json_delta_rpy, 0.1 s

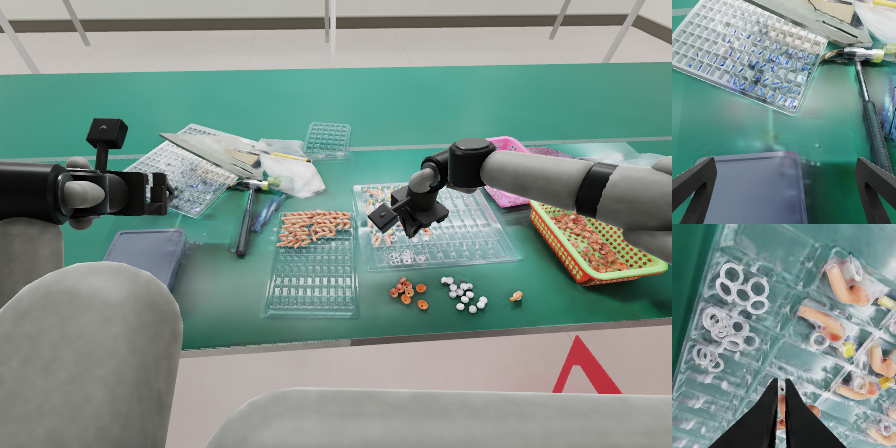R 538 -101 29, 0 0 -100, 84 54 0, 5. L 500 397 162, 75 1 -66, 0 -100 -1, 89. Base. Camera 67 57 556, 68 0 -73, 2 -100 1

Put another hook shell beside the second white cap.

{"right": {"position": {"x": 0.1, "y": 0.9, "z": -0.5}, "grip": 0.03}}
